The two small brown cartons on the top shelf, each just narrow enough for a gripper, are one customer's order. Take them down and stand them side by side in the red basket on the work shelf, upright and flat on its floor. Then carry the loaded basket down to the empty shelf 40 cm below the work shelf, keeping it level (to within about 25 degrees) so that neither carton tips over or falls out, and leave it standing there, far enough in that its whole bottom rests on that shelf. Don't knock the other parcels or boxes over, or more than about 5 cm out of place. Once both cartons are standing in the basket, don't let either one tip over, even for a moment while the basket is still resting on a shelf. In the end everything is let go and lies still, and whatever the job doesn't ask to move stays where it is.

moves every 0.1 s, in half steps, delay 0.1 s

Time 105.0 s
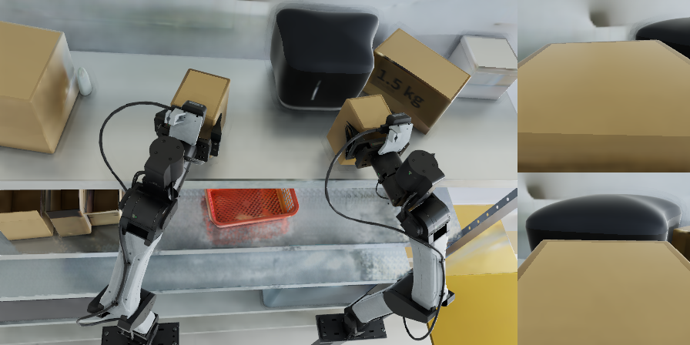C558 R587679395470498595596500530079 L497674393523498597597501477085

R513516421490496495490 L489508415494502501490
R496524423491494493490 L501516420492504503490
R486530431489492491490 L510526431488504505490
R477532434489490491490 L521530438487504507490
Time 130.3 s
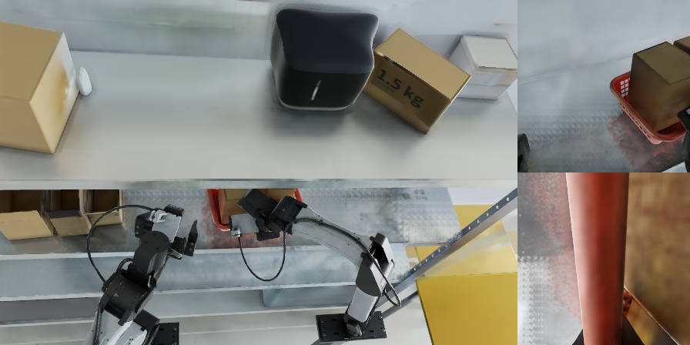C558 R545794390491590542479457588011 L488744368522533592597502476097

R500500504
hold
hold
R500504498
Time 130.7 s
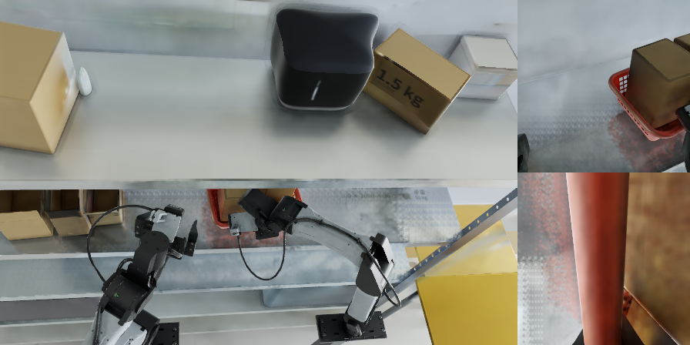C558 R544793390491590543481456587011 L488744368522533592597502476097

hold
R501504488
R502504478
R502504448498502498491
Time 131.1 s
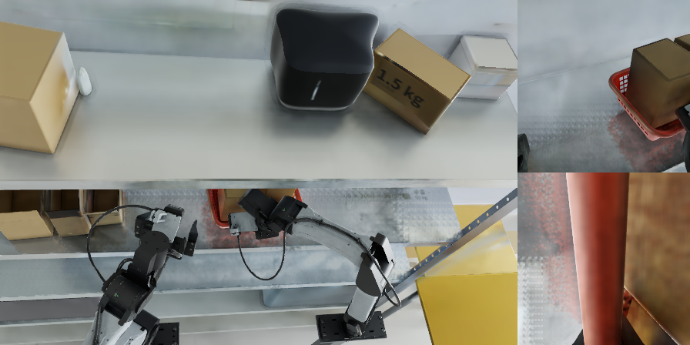C558 R544793390491590544482455588011 L488744368522533592597502476097

R503504420
R508508428
R517516421495504494491
R525522422493508489491
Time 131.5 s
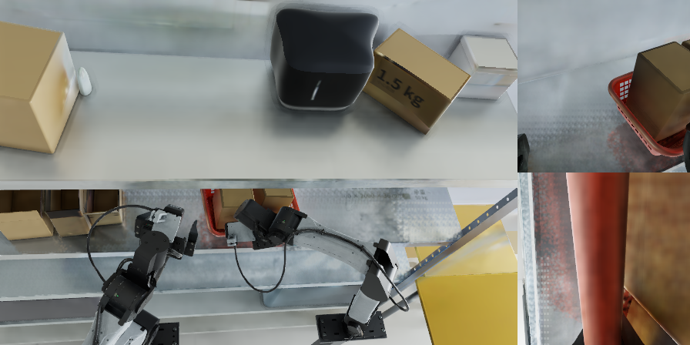C558 R541791381486588545482453587011 L488744368522533592597502476097

R530528408493512487491
R532526428495510486491
R530524424495508488491
R534522425497510486491
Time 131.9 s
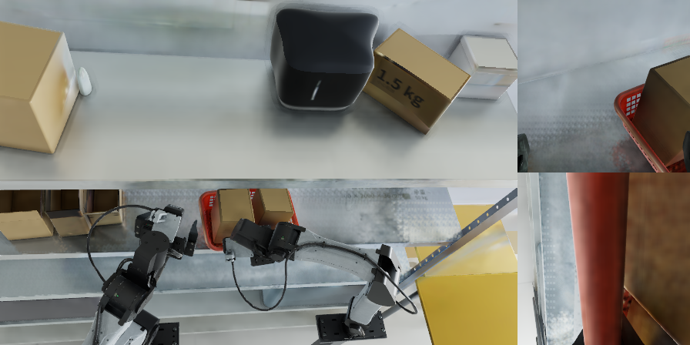C558 R540791369486589543485455588011 L488744368522533592597502476097

R539524415497512484491
R540524431499510482491
R542526429498510480491
R546526430500512480491
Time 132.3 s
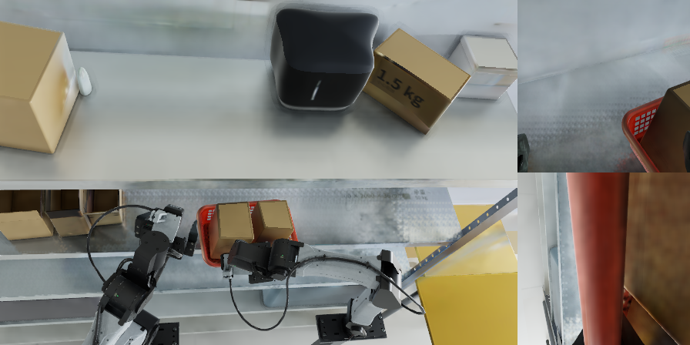C558 R538791357484589542488456589011 L488744368522533592597502476097

R549524420502512478491
R549524438504510476491
R549526438504510476491
R551528440506512476491
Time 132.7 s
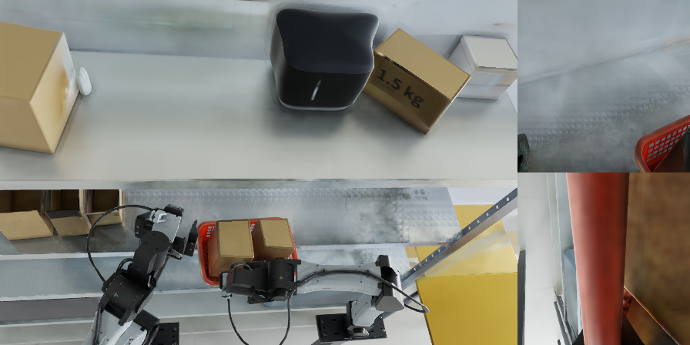C558 R538791344484590540490458590011 L488744368522533592597502476097

R551530436506512474491
R549548436506510472491
R547568442508510471491
R547572468511510469491
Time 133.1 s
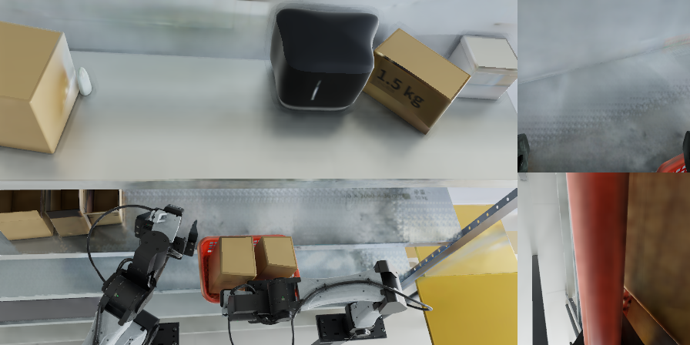C558 R539792331483591539495460591011 L488744368522533592597502476097

R549596486511508467491
R552614502513506465491
R554620506513504465491
R549626508513500465491
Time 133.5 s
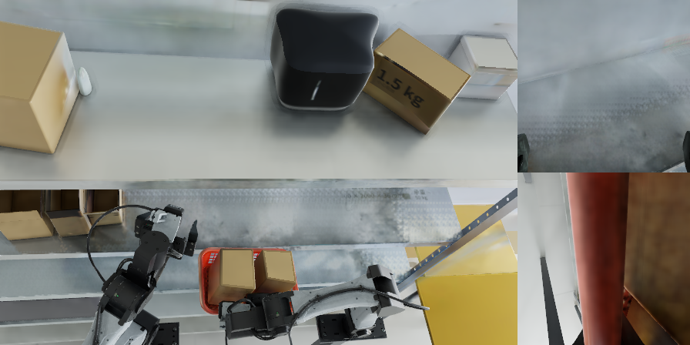C558 R539801326485591539499461592011 L488744368522533592597502476097

R547626510513498469491
R547628514512498471491
R549604514512498471491
R551606514513498469491
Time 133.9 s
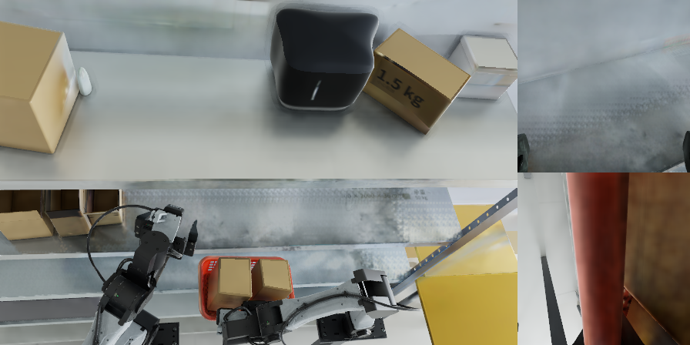C558 R539815325486591539499461592011 L488744368522533592597502476097

R551608514512496471491
R557624517513496469491
R565608517513496465491
R565608517513496465491
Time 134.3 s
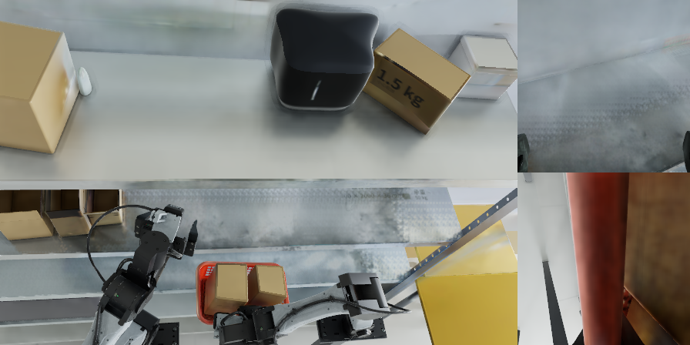C558 R537827325485591539500461592011 L488744368522533592597502476097

R563608517513496469491
R565622517513496469491
R573608520513496465491
R577608520513496465491
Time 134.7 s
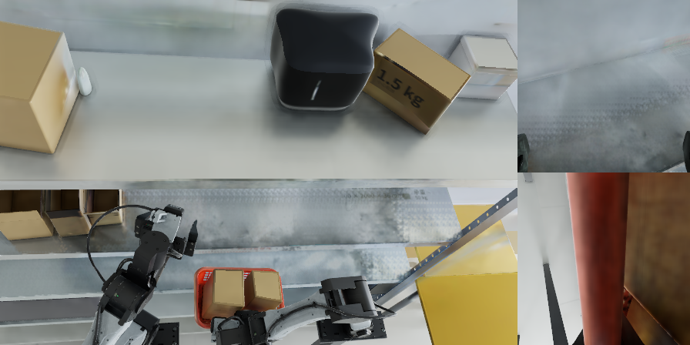C558 R536838325485591538500461592011 L488744368522533592597502476097

R572608522513496467491
R572620522513496469491
R580604523513496465491
R586604533513496465491
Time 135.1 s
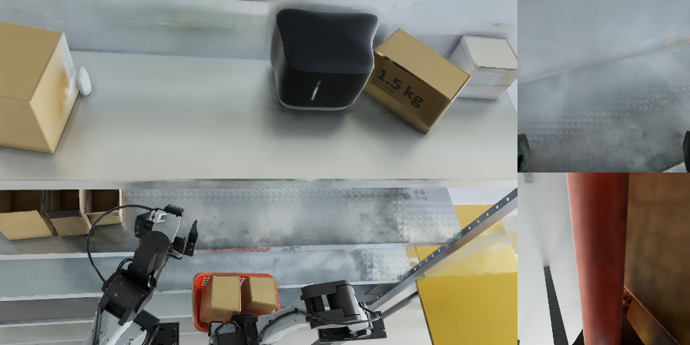C558 R535850325484591538500461592011 L488744368522533592597502476097

R583602543513496465491
R580614549513496467491
R587618563513496463491
R590614574513494463491
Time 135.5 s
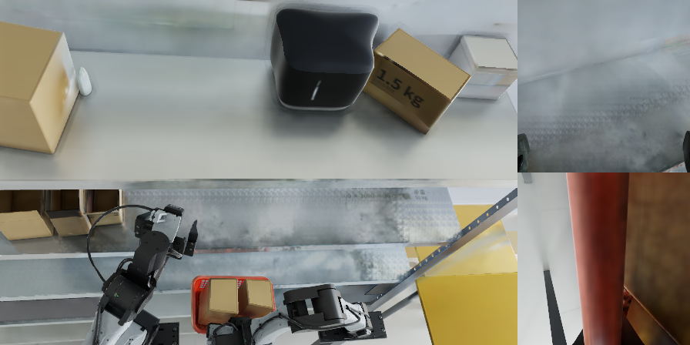C558 R534862327484591539501461592011 L488744368522533592597502476097

R588608578513494463491
R586602579513492465491
R586598579511490465491
R580592581511490467491
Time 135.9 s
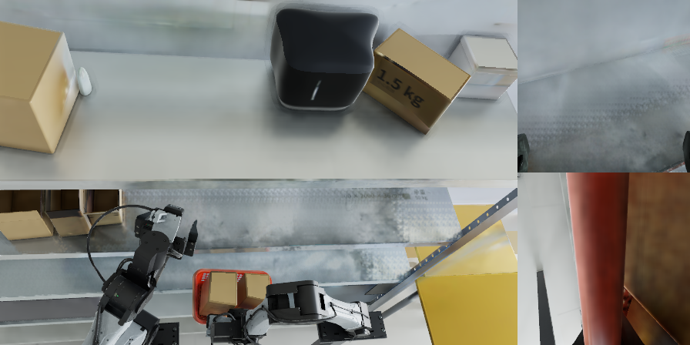C558 R535875337486591540502460592011 L488744368522533592597502476097

R575572560509490469491
R569566560507490468491
R571564564507490468491
R571570568505488468491
